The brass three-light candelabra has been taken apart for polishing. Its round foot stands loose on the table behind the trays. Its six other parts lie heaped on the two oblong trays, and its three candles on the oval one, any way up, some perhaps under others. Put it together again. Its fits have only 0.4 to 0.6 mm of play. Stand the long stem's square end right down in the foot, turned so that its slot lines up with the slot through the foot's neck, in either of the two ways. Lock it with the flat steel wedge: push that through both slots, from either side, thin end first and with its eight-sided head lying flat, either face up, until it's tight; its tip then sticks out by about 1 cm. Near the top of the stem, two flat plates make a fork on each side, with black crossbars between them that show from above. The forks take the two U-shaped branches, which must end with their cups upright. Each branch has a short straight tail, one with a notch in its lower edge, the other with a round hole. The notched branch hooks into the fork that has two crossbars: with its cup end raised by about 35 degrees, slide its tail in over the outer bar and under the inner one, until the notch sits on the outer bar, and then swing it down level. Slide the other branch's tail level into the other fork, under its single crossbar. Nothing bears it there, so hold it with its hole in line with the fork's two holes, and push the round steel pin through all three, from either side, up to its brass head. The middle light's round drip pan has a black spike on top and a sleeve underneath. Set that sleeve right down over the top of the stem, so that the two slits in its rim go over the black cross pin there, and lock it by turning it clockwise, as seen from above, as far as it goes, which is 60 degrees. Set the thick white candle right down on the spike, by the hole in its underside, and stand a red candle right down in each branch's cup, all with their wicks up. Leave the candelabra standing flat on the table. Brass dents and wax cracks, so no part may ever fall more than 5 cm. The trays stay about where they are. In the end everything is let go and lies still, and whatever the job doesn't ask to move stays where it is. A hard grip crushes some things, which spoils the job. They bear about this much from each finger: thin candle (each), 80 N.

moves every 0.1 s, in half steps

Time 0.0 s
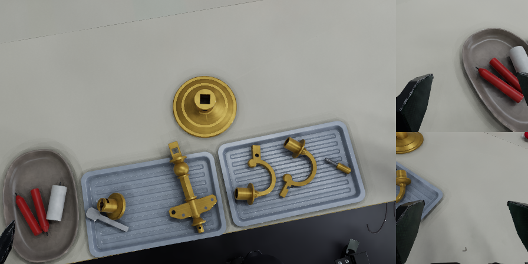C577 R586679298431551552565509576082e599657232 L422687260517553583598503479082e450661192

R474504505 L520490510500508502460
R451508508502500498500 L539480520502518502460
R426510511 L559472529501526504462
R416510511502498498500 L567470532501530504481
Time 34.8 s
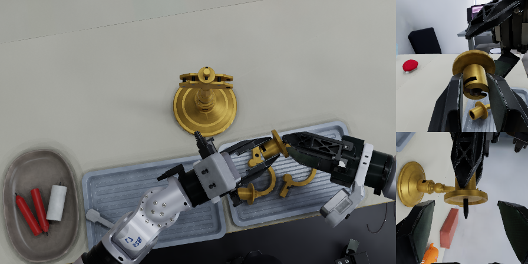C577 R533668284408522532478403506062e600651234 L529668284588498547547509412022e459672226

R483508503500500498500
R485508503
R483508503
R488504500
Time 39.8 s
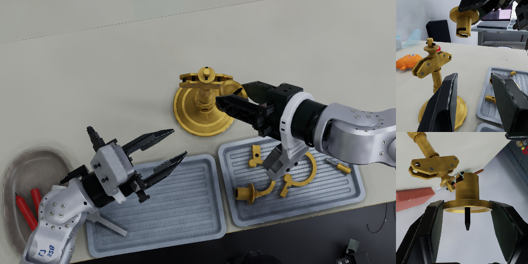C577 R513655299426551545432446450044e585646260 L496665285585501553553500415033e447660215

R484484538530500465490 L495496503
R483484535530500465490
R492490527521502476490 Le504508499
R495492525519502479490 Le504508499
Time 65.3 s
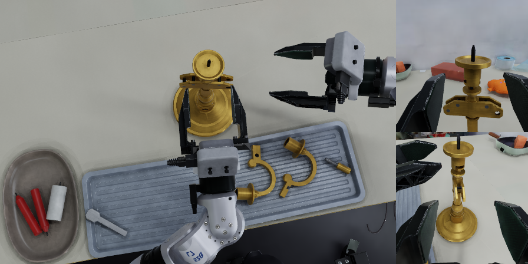C577 R529661307404526514514501599055e587649257 L505657301490479597600500510057e476679229

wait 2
L500498510502500502500
L500496520501500506500
L498494530501498506500
L493496533499498506500
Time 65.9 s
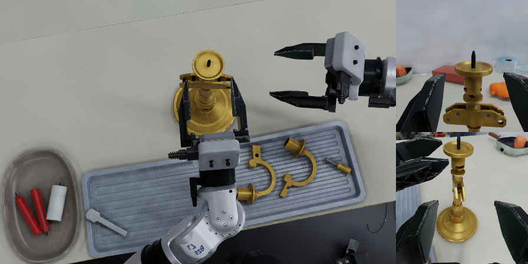C577 R529661307404526514514501599055e588649257 L505655304490477597599502511057e477678231

L494500527
L495502525
L496500522498500502500
L496500522
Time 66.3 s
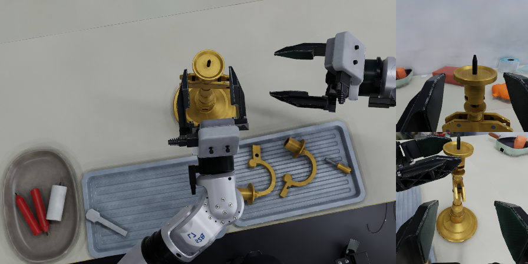C577 R529661307404526514514501599055e588649257 L505655308490478597599504511057e477677233

L496498518
L496498520
L496498520
L497500516
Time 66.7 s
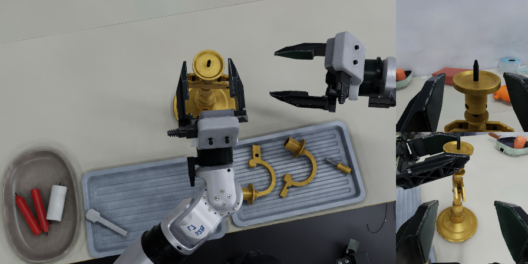C577 R529661307404526514514501599055e588649257 L504655310490478597599505511057e478676235

L496500509
L499500506
L497498504500500500493
L497500504500500500493
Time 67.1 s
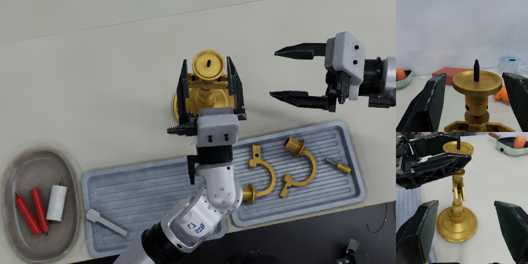C577 R529661307404526514514501599055e588649257 L504655311490478597599504511053e478676235

L497500504500500500475
L497500504500500500479
L498500502500500500488
L498500502500500500487
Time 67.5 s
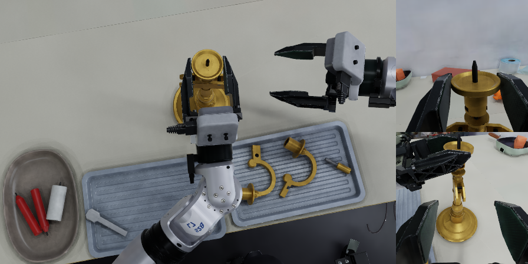C577 R529661307404526514514501599055e588649257 L504655311490478597599504511044e478676235

L500500500500500500487
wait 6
L500500500500506500490
L500500500500512500490
L502500500500520500490
L502500498498526498490
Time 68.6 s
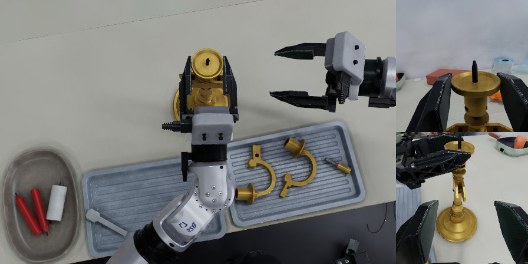C577 R529661307404526514514501599055e588649257 L505655311496478597600505505044e475676235

L502500498498530498490
L502500498499532496490
L502500498499532496490
L502500498499532496490
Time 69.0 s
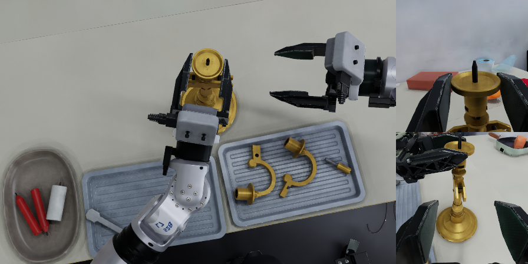C577 R529661307404526514514501599055e588649257 L505655311517478596599504484044e469674233

L500500498498530498490
L500500498498530498490
L500500498498530498490
L500500500499532496490
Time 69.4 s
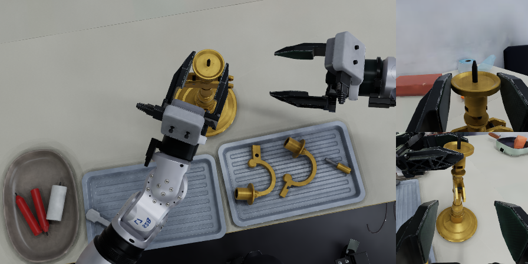C577 R529661307404526514514501599055e588649257 L506655311534479591594504466044e465673232

L498500500499532496490
L498500500498532498490
L498500500498532498490
L498502500498530498490
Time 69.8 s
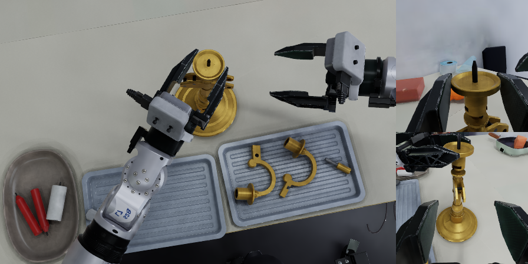C577 R529661307404526514514501599055e588649257 L507655311551478583585503448044e462670232

L498500500498530498490
L498500500498530498490
L498500500496532497490
L496500499496532497490
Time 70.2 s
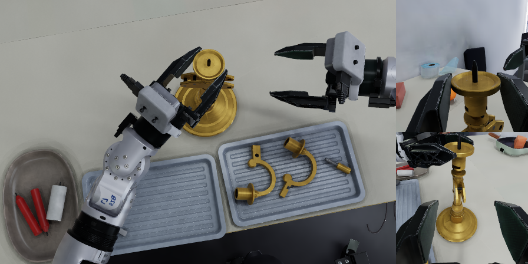C577 R529661307404526514514501599055e588649257 L507655311564478574576502435044e461669234

L496500499498532498490
L496500499498532498490
L496500499498530498490
L496500499496530497490
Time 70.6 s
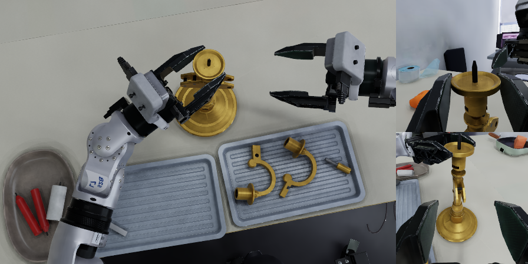C577 R529661307404526514514501599055e588649257 L507655310579479558559501420044e462665238

L496500499499530496490
L496500499499530496490
L496500499499524496490
L496498499498520498490
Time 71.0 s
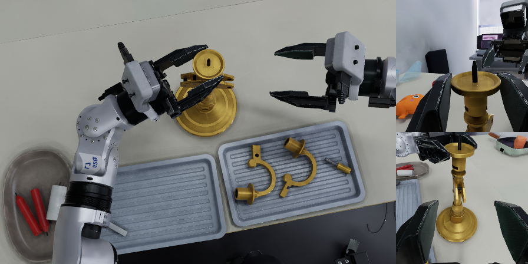C577 R529661307404526514514501599055e588649257 L508655310587479544545500411044e465663243

L496498499498506498490
L496500501499492496490
L498494500501502496490
L502490498503520496490
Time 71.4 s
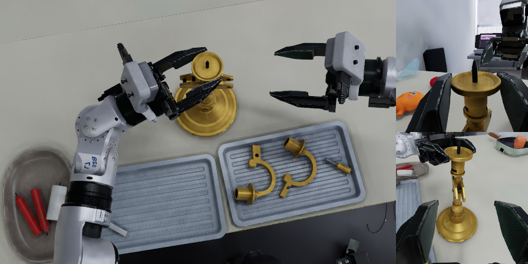C577 R529661307404526514514501599055e588649257 L507656310588479542543499410044e465663244

L500494500502514498490
L494498501503496496490
L498500498503492496490
L500504500
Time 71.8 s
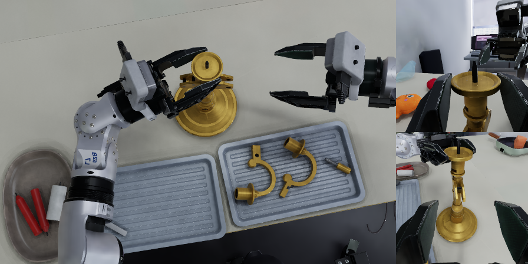C577 R529661307404526514514501599055e588649257 L507656310589478541541499409044e467662245

hold
hold
hold
hold
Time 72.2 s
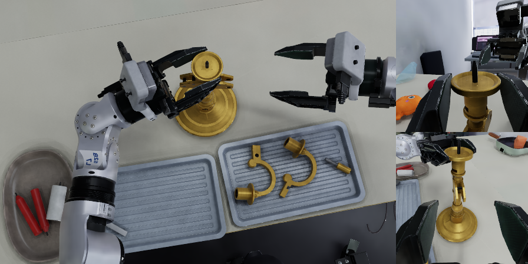C577 R529661307404526514514501599055e588649257 L507656310588477541542500409044e467662245

hold
hold
L500502500498500500514
L500502500498500500512
L500500500502500500509
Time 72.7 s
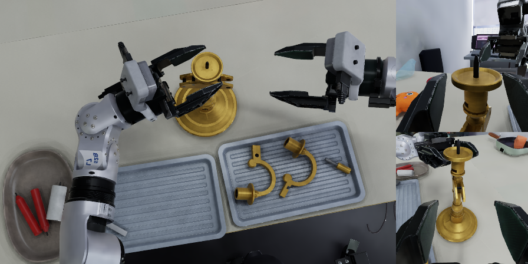C577 R529661307404526514514501599055e588649257 L507658310589478541542498409054e467662245

L500494500
L500494500
L502492498
L502494498
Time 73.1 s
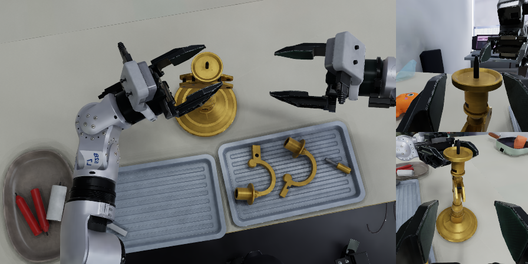C577 R529661307404526514514501599055e588649257 L507657310588477541542499409055e467662245

L500496500
hold
hold
hold
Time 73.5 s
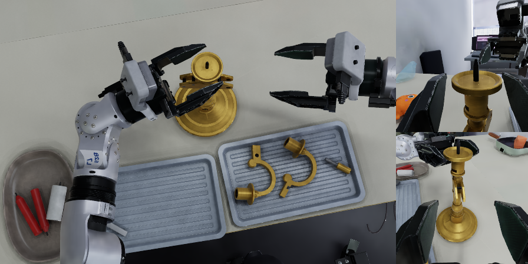C577 R529661307404526514514501599055e587650257 L507657310588477541542500409055e467662245

hold
R490500500501500506500 L489504496
R482500500501498515500 L477506491
R469498500503498525500 L455512479498498502500
R465496503505498534500 L439514467
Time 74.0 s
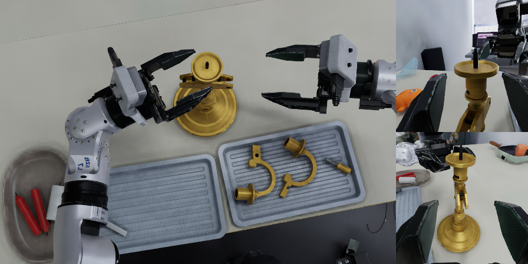C577 R525661306402517512513501599055e586653257 L502659308589480542543500410055e464662243

R465494503505498534500 L431512457495496505500
R466494505506498532500 L436510454494494507500
R473494505505500527500 L446506456494494509500
R475498503503500525500 L455504460494494509500
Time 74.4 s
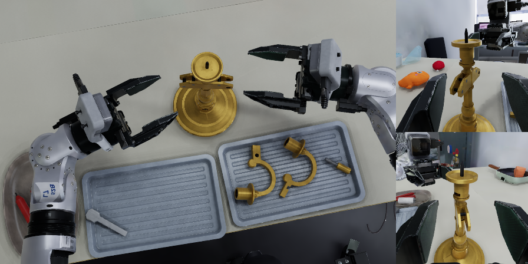C577 R519660307401498512512501599055e581659258 L491663300588488545545499411055e455663233

R478498499504500521500 L457502462494492509500
R480498500502498519500 L460504467494492509500
R484498499503498515500 L467500473497492505500
R488500500502498511500 L475498483498494502500
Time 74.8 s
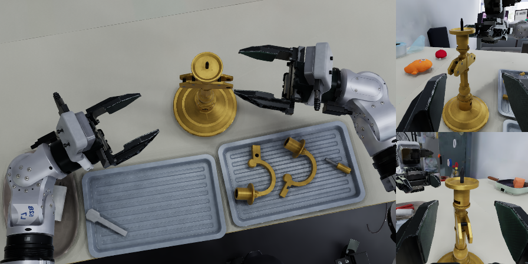C577 R516661307401488512512502599055e577662258 L485664295588495548548499412055e450661227

R488496498502498509500 L479498485498494502500
R488498498503498507500 L480498488498494502500
R486498497503496507500 L480500488498494502500
R488498498503496507500 L482500490498494502500
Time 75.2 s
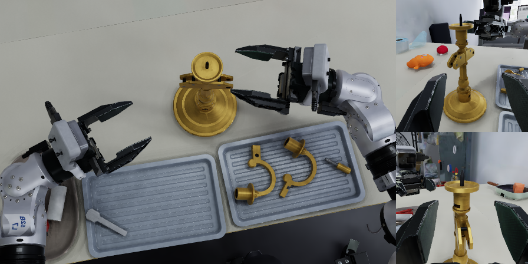C577 R515660308402483512512501599055e575664258 L482665292587498550550500413055e448660223

R488498498501498504500 L482500490
R489498496501498504500 L480500490498494502500
R487498495501498504500 L482498490
R489500494 L485496495
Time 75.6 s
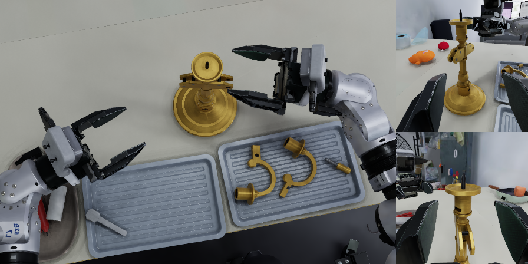C577 R514660307403480512512501599055e574664259 L480666290586501551551499414055e447659221

R493502496 L490496498
R495502497 L492496500
R495502497 L492498500
R495502497 L492498500
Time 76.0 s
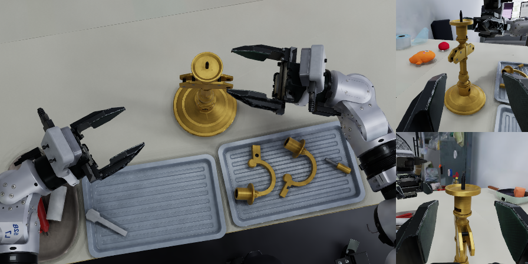C577 R514660308403480512512501599055e574665259 L480665290586500552552500414055e447659221

R495502497 L492498500
R495502497 L494498501
R496500497 L494500501
hold
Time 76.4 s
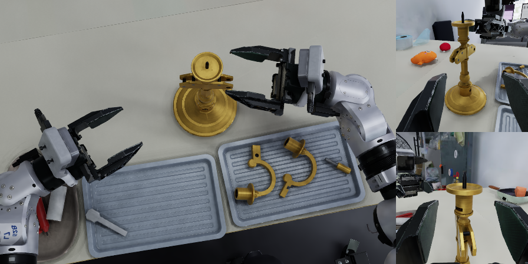C577 R513660307403480511511501599055e573665259 L479665290585500553553499415055e447659220

hold
hold
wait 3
R491498502502500500508
R481496502502500500508
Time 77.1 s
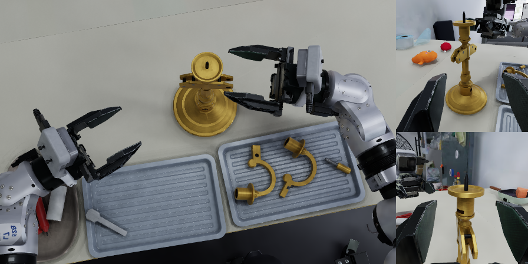C577 R512659307403480510510500599060e573665259 L478665290585500553553499415055e447659220

R473496505
R471498504500502500496
R477498503500502500495
R479500504
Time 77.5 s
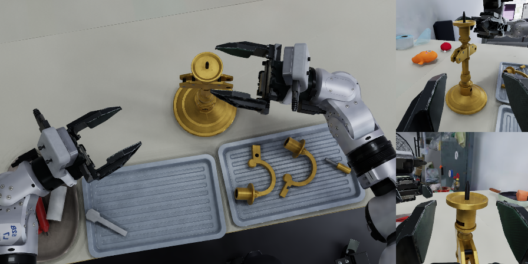C577 R508658308403479511511499599059e570664260 L478665290585500553553499415055e447659220

R481500502
R481500502
R485502503
R485500503
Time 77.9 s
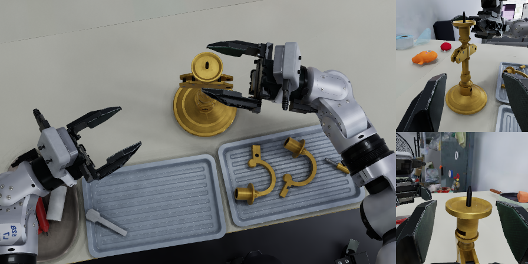C577 R505658308403479511511499599058e569664261 L478665290585500553553499415055e447659220

R483500503
R489500504
R493502503
R498504502
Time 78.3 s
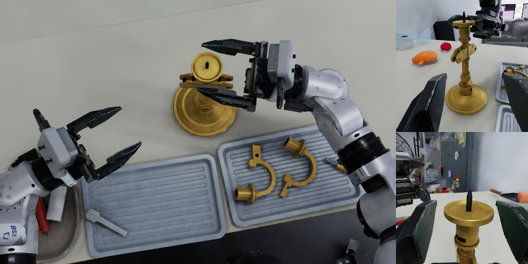C577 R503658308403479511511499599058e568664261 L478665290585500553553499415055e447659220

R498502500498500502492
R498502500498500502492
R500502500498500502475
R500502502498500500479
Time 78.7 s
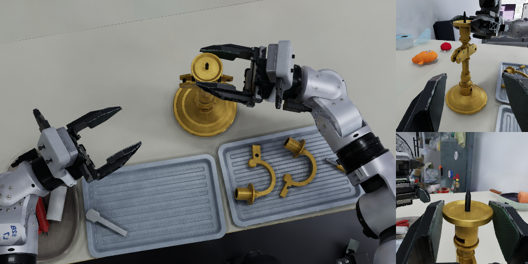C577 R503658308403479511511499599044e568664261 L478665290585500553553499415055e447659220

R500502500498500500487
R500502500500500500487
R500502500500500500487
hold
hold
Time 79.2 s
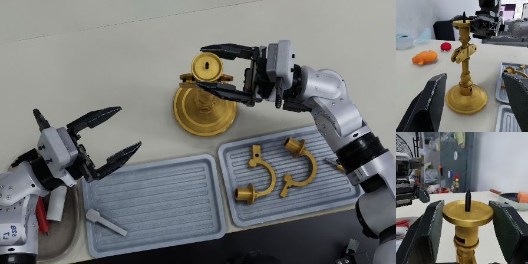C577 R503658308403479511512499599044e568664261 L478665290585500553553499415055e447659220

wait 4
R500502500500506500490
R500502502500512500490
R500502502500522502490
R500502502500528500490
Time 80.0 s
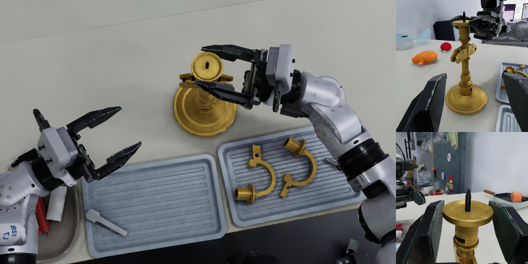C577 R503658309405477519520500598044e569666259 L478665290585500553553499415055e447659220

R500500502500532500490
R500502502500534498490
R500502502500536498490
R502502502500536498490
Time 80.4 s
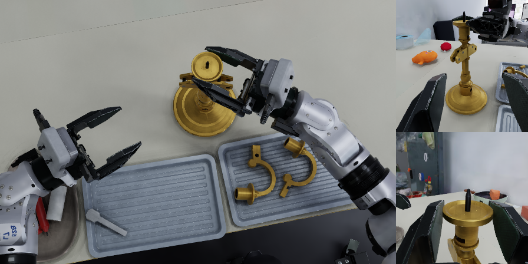C577 R503657309410477536537501593044e572669256 L478665290585500553553499415055e447659220

R502502502500534498490
R502502500500534498490
R502502500500536498490
R502502500500536498490
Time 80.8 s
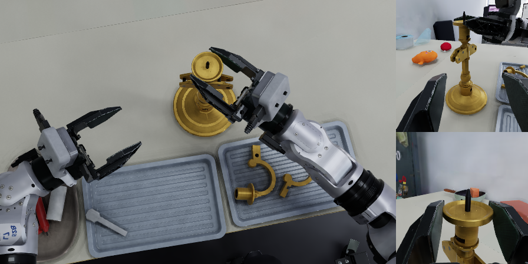C577 R503657310421477557558501582044e572672252 L478665290585500553553499415055e447659220

R502504502500536498490
R502502500500536498490
R502504500500536498490
R504504499500536498490
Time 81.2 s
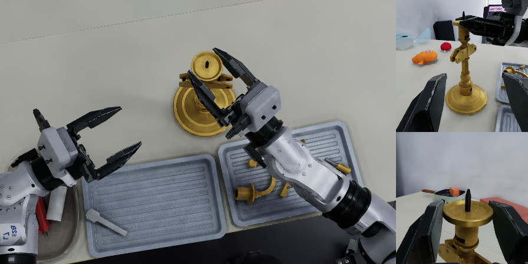C577 R503657310433478570572501569044e570674251 L478665290585500553553499415055e447659220

R504504499500534498490
R504504499500534498490
R504504499500536498490
R502504498500536498490
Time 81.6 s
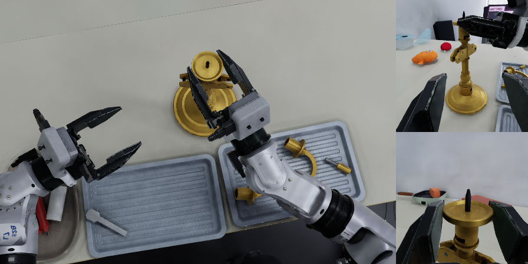C577 R504657311451477584586502550044e565677249 L478665290585500553553499415055e447659220

R502504498501536496490
R504504499501534496490
R504504499501528496490
R504504499501524496490e468508489
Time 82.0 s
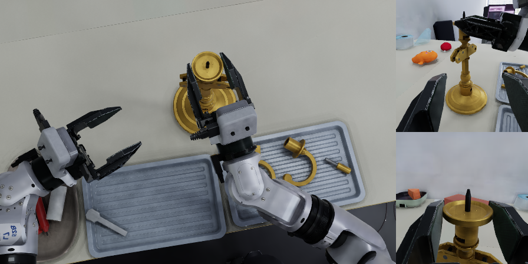C577 R504657311466478591594501535044e559678249 L478665290585500553553499415055e447659220

R502504498501514496490e480506490
R502504498501508496490
R502502498
R504504499
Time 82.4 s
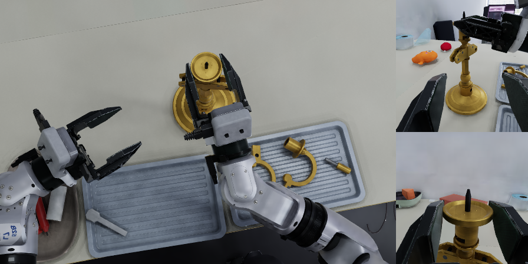C577 R504657311471478593595500530044e557678248 L478665290585500553553499415055e447659220

R502502498
hold
hold
hold
hold
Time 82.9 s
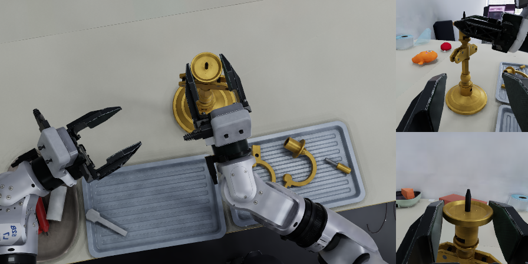C577 R504657311471478593595499530044e557679248 L478665290585500553553499415055e447659220

R502502500500502500514
R502502500500502500512
R500500500500500500510
R494492499
